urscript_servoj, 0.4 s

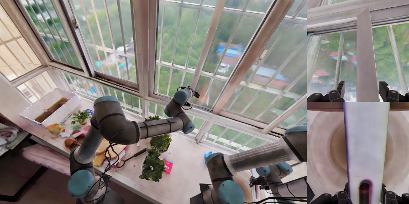R joints 5 -50 129 -160 -102 -244, 114 -777 280, -21 13 -97, -34 -94 -5, 51. L joints 29 -55 77 -168 -65 -16, 637 -253 764, 74 -45 -50, 52 86 0, 64. Camera -112 27 1431, 67 2 -74, 6 -100 3
servoj([0.0849, -0.8760, 2.2564, -2.8002, -1.7728, -4.2640]) # right
rq_move(107) # right
servoj([0.5105, -0.9637, 1.3458, -2.9353, -1.1312, -0.2744]) # left
rq_move(69) # left

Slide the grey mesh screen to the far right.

servoj([0.0987, -0.7902, 2.2360, -2.8245, -1.8288, -4.2395]) # right
rq_move(224) # right
servoj([0.4692, -0.9224, 1.2765, -2.8952, -1.0986, -0.3005]) # left
rq_move(71) # left
